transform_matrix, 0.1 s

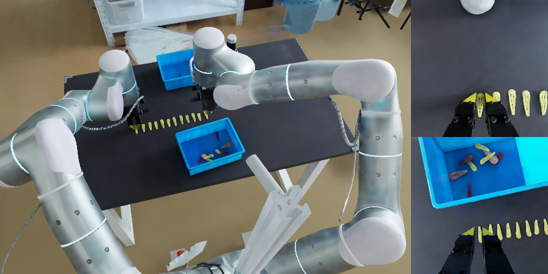R 641 -54 71, -1 0 -100, 12 99 0, 10. L 679 248 13, 0 0 -100, -4 -100 0, 12. Camera -108 146 1091, 52 -13 -85, -25 -97 0
right matrix: -0.993 0.116 -0.013 0.641 0.116 0.993 0.000 -0.054 0.013 -0.001 -1.000 0.071; gripper: 0.010
left matrix: 0.999 -0.042 -0.002 0.679 -0.042 -0.999 -0.003 0.248 -0.002 0.003 -1.000 0.013; gripper: 0.012

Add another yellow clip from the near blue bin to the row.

right matrix: -0.905 0.425 -0.001 0.596 0.425 0.905 0.002 -0.048 0.002 0.001 -1.000 0.102; gripper: 0.034
left matrix: 0.999 -0.043 -0.003 0.679 -0.043 -0.999 -0.003 0.248 -0.003 0.003 -1.000 0.013; gripper: 0.007
